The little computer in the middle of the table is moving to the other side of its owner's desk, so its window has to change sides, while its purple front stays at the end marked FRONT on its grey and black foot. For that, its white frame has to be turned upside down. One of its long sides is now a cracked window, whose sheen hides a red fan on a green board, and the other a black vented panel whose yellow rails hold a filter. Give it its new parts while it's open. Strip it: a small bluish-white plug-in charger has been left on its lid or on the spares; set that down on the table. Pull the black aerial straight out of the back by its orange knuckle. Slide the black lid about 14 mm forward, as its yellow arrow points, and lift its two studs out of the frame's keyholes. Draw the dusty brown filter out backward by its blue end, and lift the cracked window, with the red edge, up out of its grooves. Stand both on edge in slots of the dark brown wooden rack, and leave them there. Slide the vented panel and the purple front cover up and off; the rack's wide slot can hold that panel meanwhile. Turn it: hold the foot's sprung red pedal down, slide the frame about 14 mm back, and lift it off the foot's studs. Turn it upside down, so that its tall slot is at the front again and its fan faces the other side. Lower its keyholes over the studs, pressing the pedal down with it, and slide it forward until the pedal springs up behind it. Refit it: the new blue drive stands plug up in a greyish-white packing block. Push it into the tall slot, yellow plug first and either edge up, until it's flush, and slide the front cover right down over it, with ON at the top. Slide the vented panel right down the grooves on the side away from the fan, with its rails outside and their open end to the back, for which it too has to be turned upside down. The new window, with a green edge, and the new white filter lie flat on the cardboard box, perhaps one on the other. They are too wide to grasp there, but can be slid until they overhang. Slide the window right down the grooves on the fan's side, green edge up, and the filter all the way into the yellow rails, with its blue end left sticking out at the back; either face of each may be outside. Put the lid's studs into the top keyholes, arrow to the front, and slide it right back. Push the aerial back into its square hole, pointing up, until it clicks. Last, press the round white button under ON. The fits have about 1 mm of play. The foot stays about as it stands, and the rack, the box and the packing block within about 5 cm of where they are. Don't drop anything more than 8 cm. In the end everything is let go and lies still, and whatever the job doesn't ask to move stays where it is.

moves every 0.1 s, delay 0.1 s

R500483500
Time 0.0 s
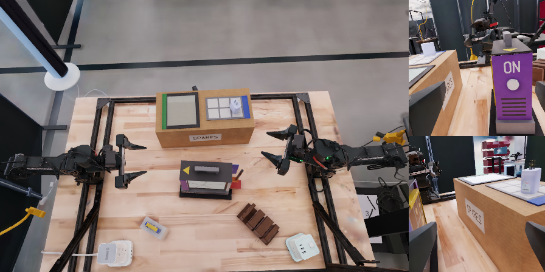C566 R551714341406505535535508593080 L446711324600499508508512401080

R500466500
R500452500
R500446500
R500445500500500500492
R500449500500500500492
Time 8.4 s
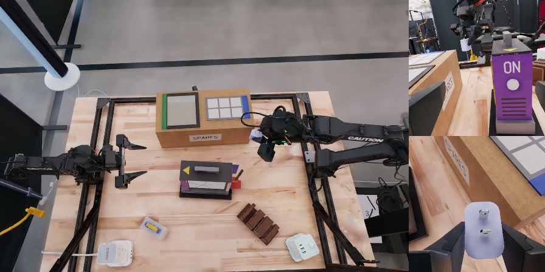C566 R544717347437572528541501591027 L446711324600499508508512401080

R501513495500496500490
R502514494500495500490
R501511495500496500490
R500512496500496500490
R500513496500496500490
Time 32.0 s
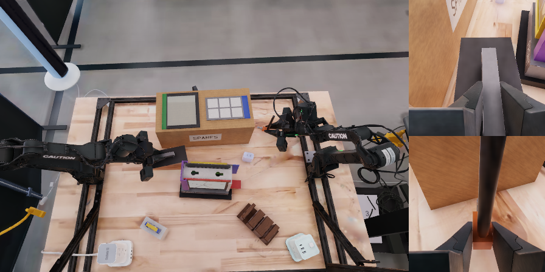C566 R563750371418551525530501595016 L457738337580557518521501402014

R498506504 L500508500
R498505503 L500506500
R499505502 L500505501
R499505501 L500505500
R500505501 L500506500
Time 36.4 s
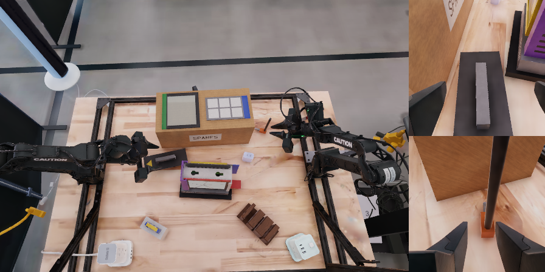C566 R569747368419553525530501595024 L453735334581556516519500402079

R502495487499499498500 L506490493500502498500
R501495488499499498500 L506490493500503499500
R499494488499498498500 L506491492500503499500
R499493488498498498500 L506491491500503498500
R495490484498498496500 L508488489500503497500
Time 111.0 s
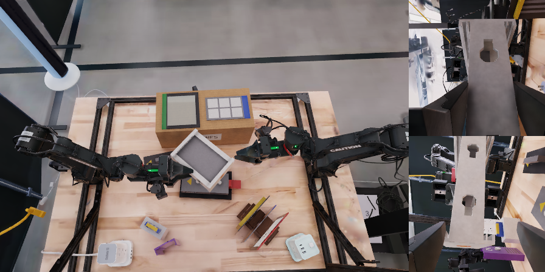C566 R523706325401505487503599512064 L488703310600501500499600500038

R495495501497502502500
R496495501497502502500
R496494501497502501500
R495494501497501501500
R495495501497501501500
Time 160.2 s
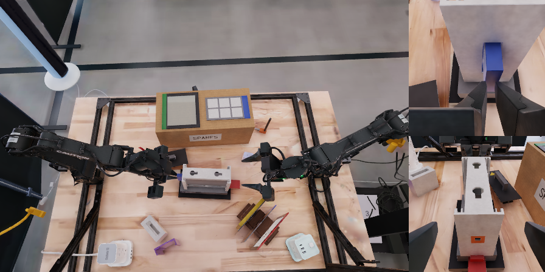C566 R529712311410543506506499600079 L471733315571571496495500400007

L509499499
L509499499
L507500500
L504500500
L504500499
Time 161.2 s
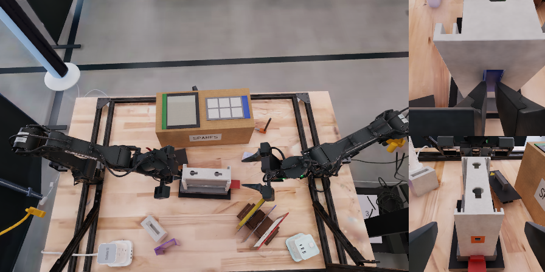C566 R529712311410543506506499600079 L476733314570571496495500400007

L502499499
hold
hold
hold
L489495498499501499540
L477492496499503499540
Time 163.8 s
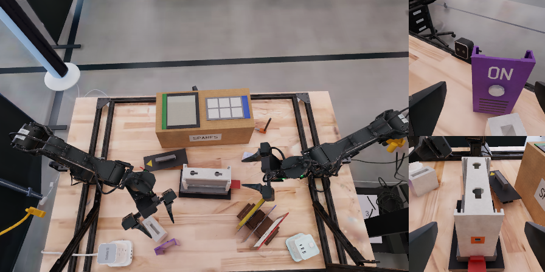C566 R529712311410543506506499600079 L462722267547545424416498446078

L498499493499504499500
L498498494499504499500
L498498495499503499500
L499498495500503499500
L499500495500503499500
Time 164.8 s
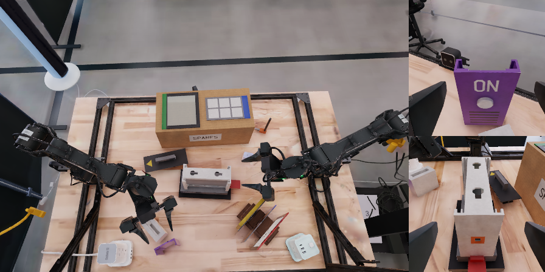C566 R529712311410543506506499600079 L461722262542543420411499454078

hold
L504505492
L509509485499501500500
L509508483
L508506486
L507506487
L506506488
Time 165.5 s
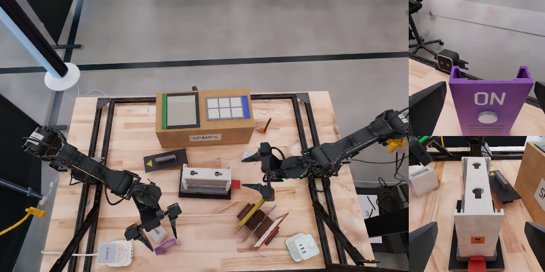C566 R529712311410543506506499600079 L464725256541542419411499455078

L504503493
L501500498
L500500500500500500460
L501500500500500500460
L501500500500500500460
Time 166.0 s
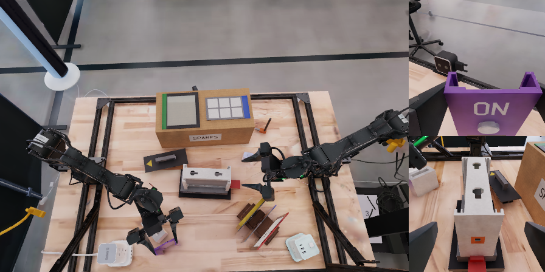C566 R529712311410543506506499600079 L465726254541542419411499455071

L500500500500500500460
L500500500500500499460
L501486500
L503473501500499500490
L513460506500494500490
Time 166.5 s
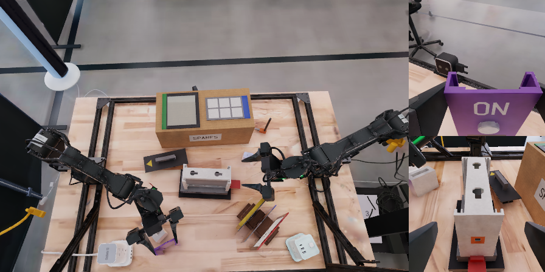C566 R529712311410543506506499600079 L466723254541542419411499455071

L521457510500489500490
L524458522500484500490
L523459530499481500490
L521463537499480500490
L519465539499480500490
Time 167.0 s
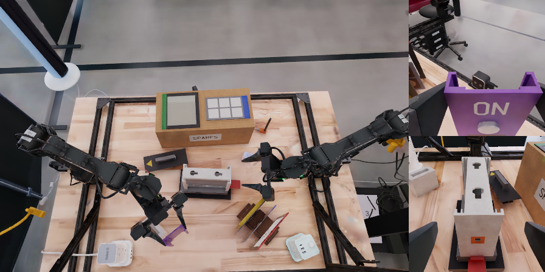C566 R529712311410543506506499600079 L476704263559542431424500435071

L515468541500480500490
L514470542500480500490
L512471543500480500490
L511473544499480500490
L508477541499482500490
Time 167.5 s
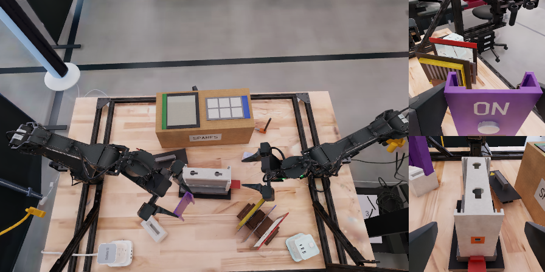C566 R529712311410543506506499600079 L483687286580543458453500412071

L506481537499484500490
L504485529500487500490
L502486530500487500490
L500487533500486500490
L500490530500487500490
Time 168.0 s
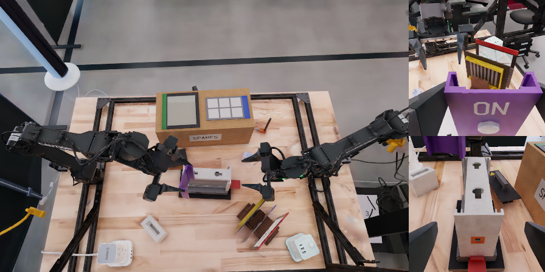C566 R529712311410543506506499600079 L485679303588543479477500403071

L496495524500489500490
L492500520500491500490
L492503517500493500490
L494503514500494500490
L496501509500496500490
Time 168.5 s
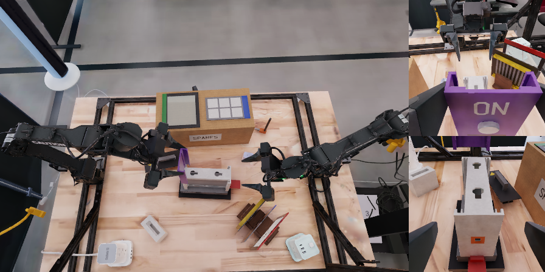C566 R529712311410543506506499600079 L482679313590543492491500400071

L497503505
L498506502
L499507501
L500506501
L499505501
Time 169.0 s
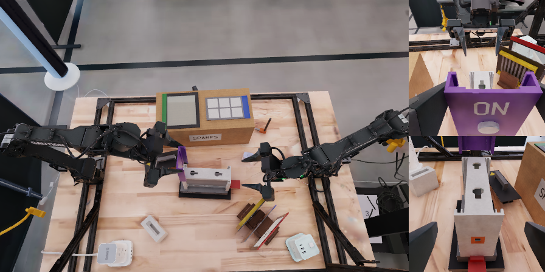C566 R529712311410543506506499600079 L481681314590543494494500400071

L499504501500499499490
L499504501
L500504501
hold
hold
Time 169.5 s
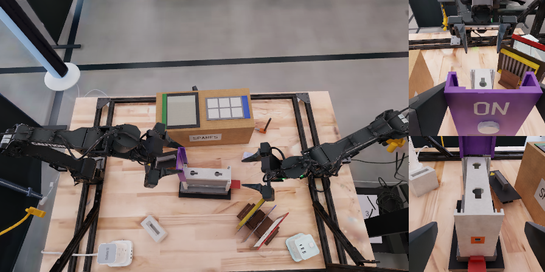C566 R529712311410543506506499600079 L480683314590543495494500400071

hold
hold
L498500500499500500490
L498502499
L498504500
L499505500
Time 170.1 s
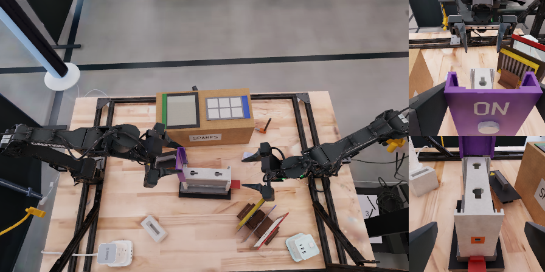C566 R529712311410543506506499600079 L480684314590543495494499400071

L500504500
L500504500
L500505500
L500504500
hold
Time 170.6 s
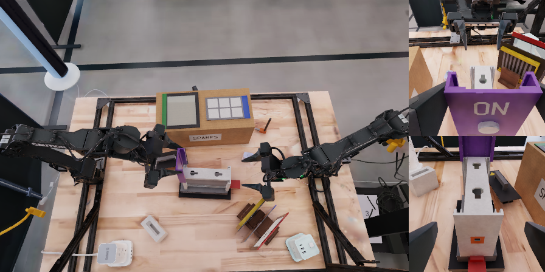C566 R529712311410543506506499600079 L480686314590543495494499400071

hold
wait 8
L501513499
L501526500
L502535500
L501534499
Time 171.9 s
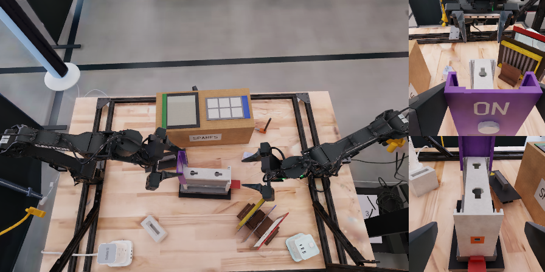C566 R529712311410543506506499600079 L480693314590543494494499400071

L501533499
L501530499499500501490
L501521500
L501517500
L501517499
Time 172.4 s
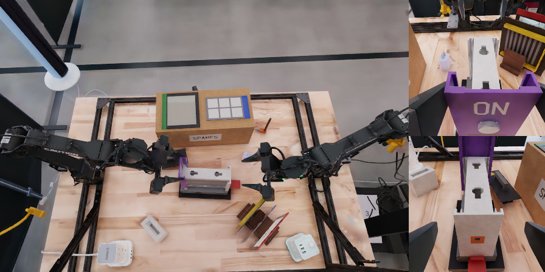C566 R529712311410543506506499600079 L480707314590543494495498400071

L500515499
L500512500
L501509500
L500506500
L500505500
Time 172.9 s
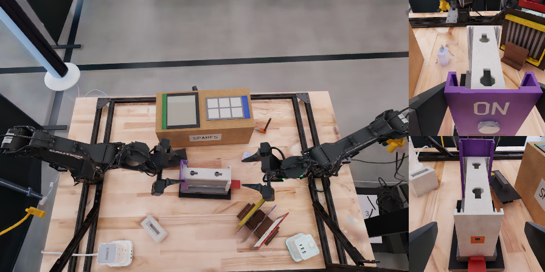C566 R529712311410543506506499600079 L480712314590543494494498400071

L500505500
L500506499
L500506500
L500506499
L500505499
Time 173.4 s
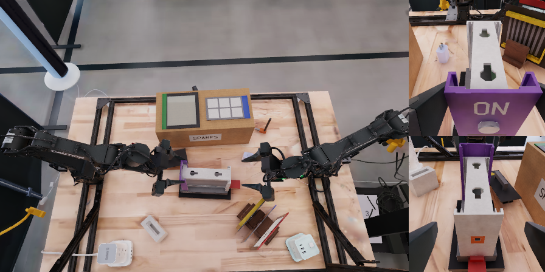C566 R529712311410543506506499600079 L480715314590543494494498400071

L501503500
hold
hold
hold
hold
R503499496500495499461 L500501500500500500514
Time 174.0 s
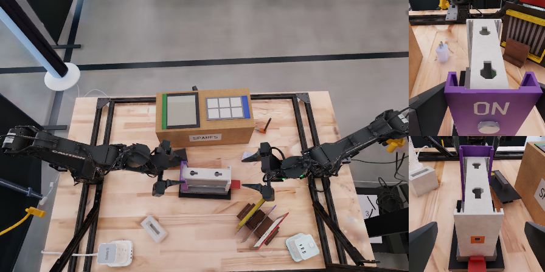C566 R529712311410543506506499600079 L480716314590543494495498400071

R507498493500491499461 L500501500500500500510
R509498490500489498473 L500500500500500500509
R509497490500489498492
R509497490500489498500
R509497490500489499500
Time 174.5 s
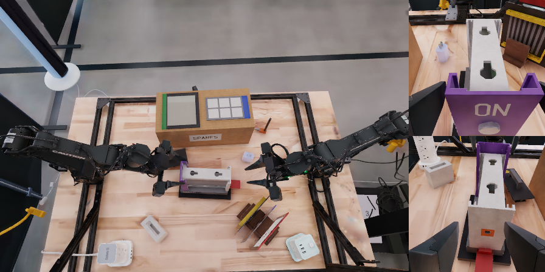C566 R533711308412546493492500600040 L480716314590543494494498400079

R509498490501489499500
R509497490501489499500
R509498490500489498500
R509498490500489498500
R510499490501488498500
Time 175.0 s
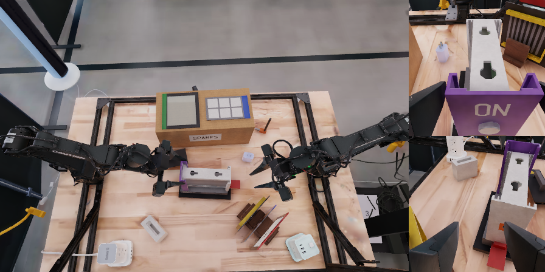C566 R537710303416548476473501596040 L480716314590543494494498400079

R510498490501488499500
R509500490500489499500
R509500490500489498500
R510500490500489498500
R510500490500489499500
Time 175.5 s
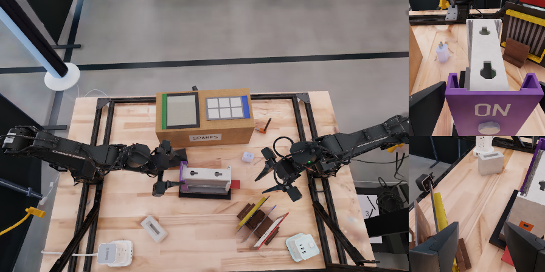C566 R542710298424551460455502589040 L480716314590543494494498400079

R509502490500489499500 L497496500
R509503491501489499500 L494491501
R509504491501489498500 L492488501
R508505492500490498500 L492488501
R507508492500492499500 L493487500
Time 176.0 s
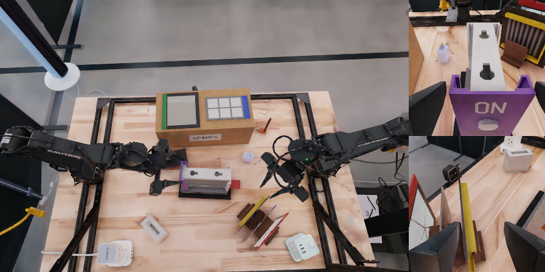C566 R547711294434553447439503579040 L478712314590543494494498400079

R506510493500493499500 L493487501499500500500
R505511495500494499500 L494490502496499500460
R504511496500495499500 L495490503492498499460
R502507497 L497493504487497498465
R501503499 L498494505483497497485
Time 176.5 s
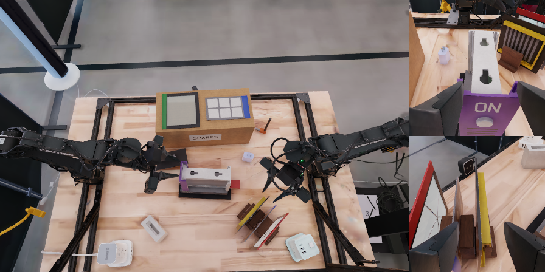C566 R550716291441554440431504572040 L475707315591542493496491401042

L498496506481496497495
L498495506480496497500
L499495506480496497500
L499495506480497497500
L499495506481497498500
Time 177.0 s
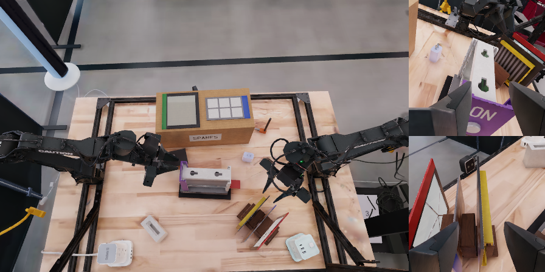C566 R550717291441554440431505572040 L474705318594532488503458409033

L499494506481496498500
L499495505480496497500
L498495506480496497500
L498495506480496497500
L499495506480496497500
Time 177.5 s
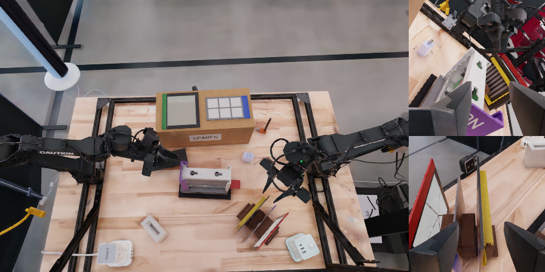C566 R550717291441554440431504572040 L474702322597521487506428431033

L499495506481496497500
L499495505482497498500
L499497504488498499500
L499497503489498498500
L499497504488498498500
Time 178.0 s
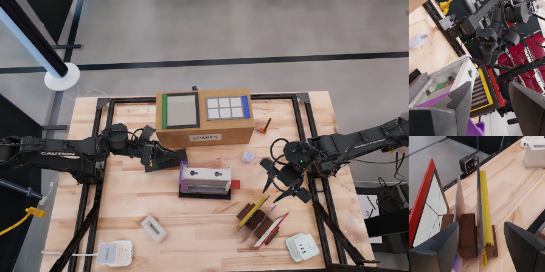C566 R550717291441554440431504572040 L474700324598514488506412452033

L499497504487497498500
L500498504488497499500
L500498504489498499500
L499497504488498498500
L499498503491498499500
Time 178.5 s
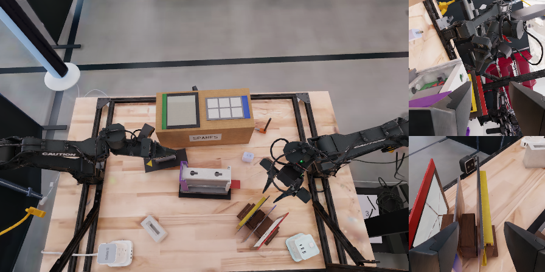C566 R550717291441554440431504572040 L473698326599507491504404473033

L500498502491498499500
L500497504490498498500
L499497504488498498500
L499498503492498499500
L499498503492498499500
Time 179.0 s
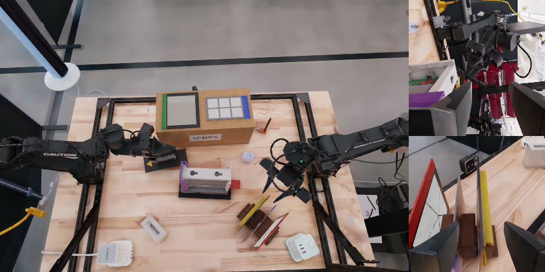C566 R550717291441554440431504572040 L473697328600503493502401489033

L499498504490498499500
L500498503490498499500
L500499501495499499500
hold
hold
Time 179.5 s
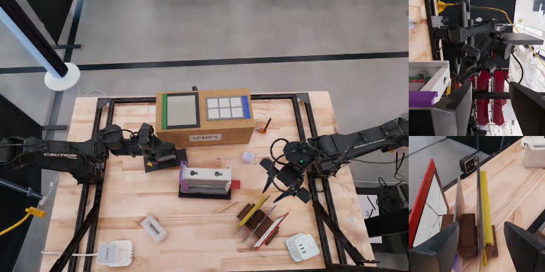C566 R550717291441554440431504572040 L473697329600500497500400501033

hold
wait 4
R496503497
R492505493
R490508491501499501500
R490509491
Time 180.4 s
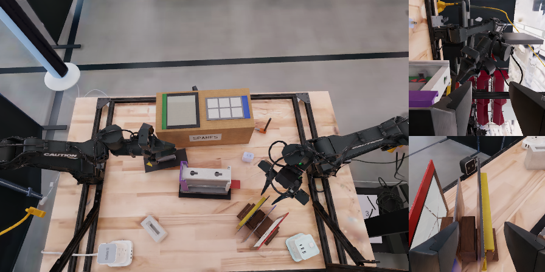C566 R548718289441554440430503572040 L473697329600500497500400501033

R493508493
R493507493
R492508492
R491509491
R494506495
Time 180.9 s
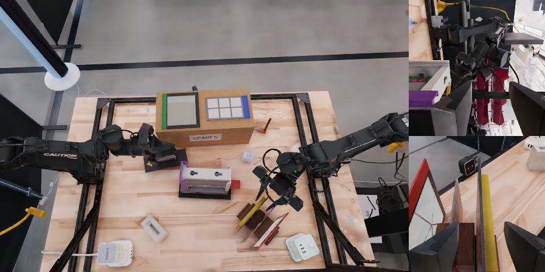C566 R544721285441554440430503571040 L473697329600500496500400501033

R498503499
hold
R501501500500500500460
R501501499500500500460
R501501499500500500473
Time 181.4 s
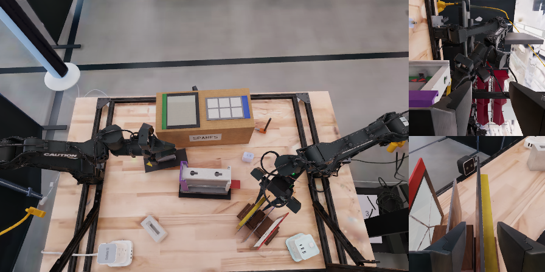C566 R543722284441554440430503571017 L473697329600500496500400501033

R500501500500500500493
hold
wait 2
R502494498501500501497
R504488496503500503497
R503473497502500502497
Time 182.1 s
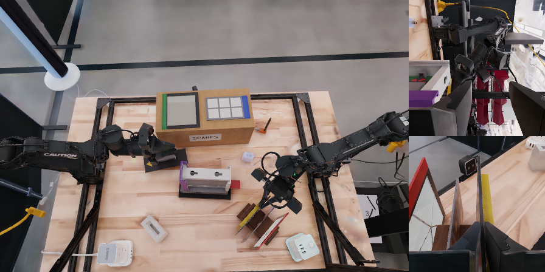C566 R544721284441554441430501571003 L473697329600500496500400501033

R501461500
R499452501501500502497
R498451502502500503497
R493450505507501506497
R489451509511501510497
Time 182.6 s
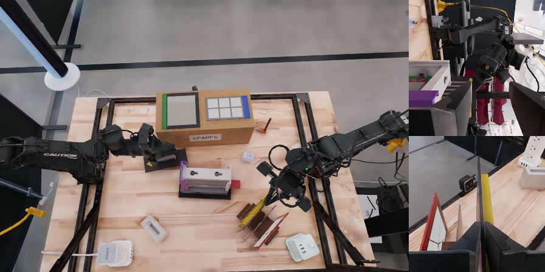C566 R544701284438554443430496571003 L473697329600500496500400501033

R486461510514501512497
R485471512515502513497
R486481510514502511497
R488485510513502510497
R489489508512501509497
